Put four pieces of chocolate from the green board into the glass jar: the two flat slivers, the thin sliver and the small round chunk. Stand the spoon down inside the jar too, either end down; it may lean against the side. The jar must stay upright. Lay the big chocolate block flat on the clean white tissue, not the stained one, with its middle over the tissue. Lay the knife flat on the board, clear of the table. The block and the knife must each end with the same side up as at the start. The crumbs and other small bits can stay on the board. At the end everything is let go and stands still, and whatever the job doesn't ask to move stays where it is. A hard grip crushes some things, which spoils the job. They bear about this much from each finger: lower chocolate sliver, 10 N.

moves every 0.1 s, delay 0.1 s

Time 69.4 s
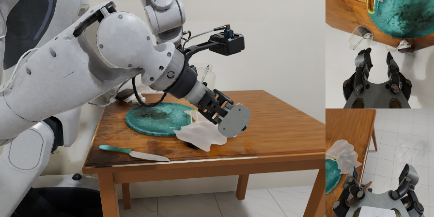C522 R536549346578559521526500403121e417547335 L509554444511582556409531473040e471453461

L467523448483477498500e501513492
L467523448483477498500e502513494
L468521449484477497500
L466522449484478498500
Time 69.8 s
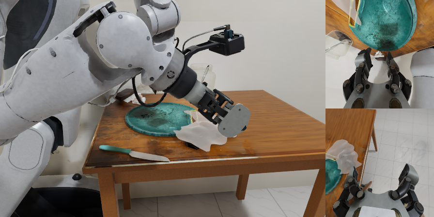C522 R536549346578559521526500403121e417547335 L498562425500592538424525441040e472458460

L464523449483478499500
L463523449483478499500
L464522450483478499500
L462522449483478499500e506550513
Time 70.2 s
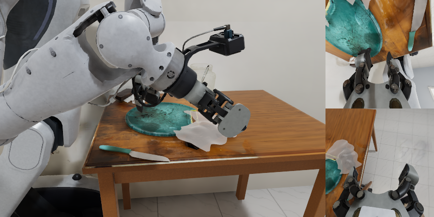C522 R536549346578559521526500403121e417547335 L485571404497599515449511414040e474467461

L461522449483477500500
L459522447482477501500
L477514470490486499500
L487508489497494500500
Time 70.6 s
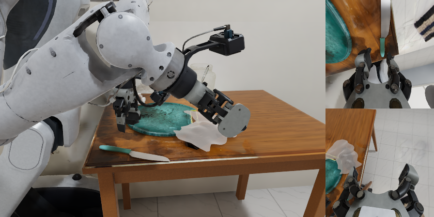C522 R536549346578559521526500403121e417547335 L473578385498600491477491403040e475479462

L495502498
hold
hold
hold
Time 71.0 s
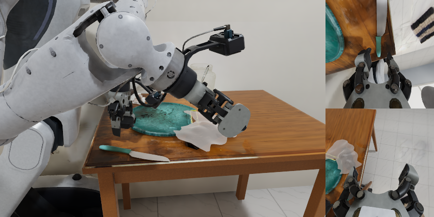C522 R536549346578559521526500403121e417547335 L471579383498599489480489403040e474481461

hold
L500511500500501500494
L501521498500502500494
L499526499e495504485
L499526498500501500500e494504485
L502523500
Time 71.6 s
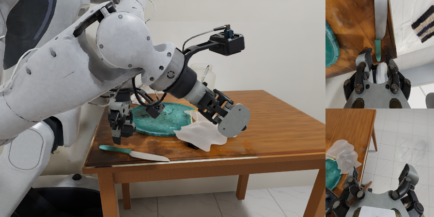C522 R536549346578559521526500403121e417547335 L471587382497599489478488403035e473483458

L501520499
L499514499
L498509499
L499504500
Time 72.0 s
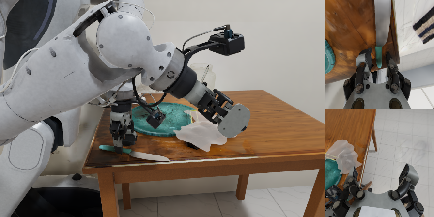C522 R536549346578559521526500403121e417547335 L472594382498599489478489403035e471486455

L498502500
hold
hold
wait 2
L500500500500501500475
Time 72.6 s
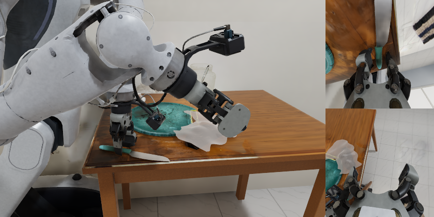C522 R536549346578559521526500403121e417547335 L471594382498599489478489403035e471487455

L500500500500501500475
L500500500500500500484
L500500499500500500493
L500499499500500500493
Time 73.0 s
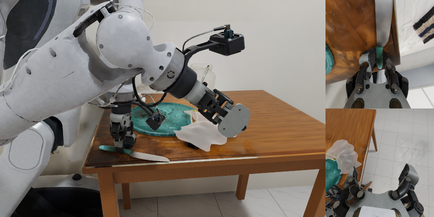C522 R536549346578559521526500403121e417547335 L471594382498599489477489403017e472486455

L500499500500500500493
L500482500
L500464500
L506459510
L510463523500501500490
L517478541500502500490e508462530
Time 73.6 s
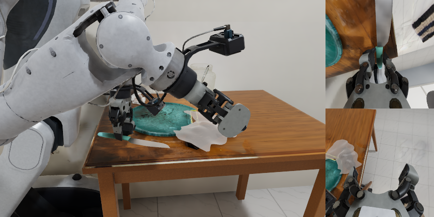C522 R536549346578559521526500403121e417547335 L472581387497599490477489403017e474477462

L519489550e506463534
L523497561502501499490
L521499560
L520500559501502499490
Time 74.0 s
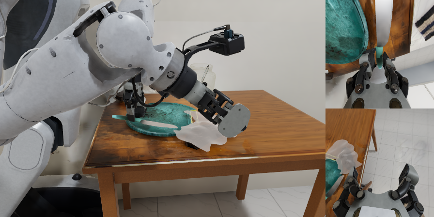C522 R536549346578559521526500403121e417547335 L479578405497599489475488404017e476466474

L520500559e496478534
L519503555501501500490e495482530
L519506553
L510518533
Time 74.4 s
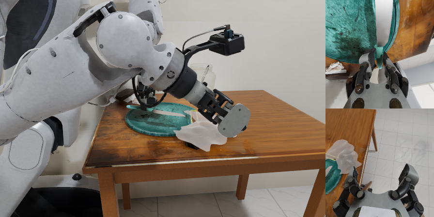C522 R536549346578559521526500403121e417547335 L487579427497599489472489405017e475460487

L504528516
L499520504
L500507502
hold
